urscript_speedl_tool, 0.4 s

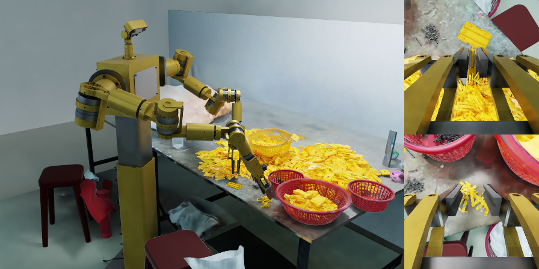R 286 830 1516, 43 88 18, 37 1 -93, 37. L 164 819 1722, -3 90 -43, -100 0 8, 13. Camera 873, 0 34 94, 100 0 0

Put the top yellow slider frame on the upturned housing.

speedl(in_tool([0.000, 0.000, 0.000, 0.00, 0.00, 0.00]), a=5) # right
rq_move(152) # right
speedl(in_tool([0.011, 0.005, 0.004, -0.01, 0.02, 0.00]), a=5) # left
rq_move(231) # left
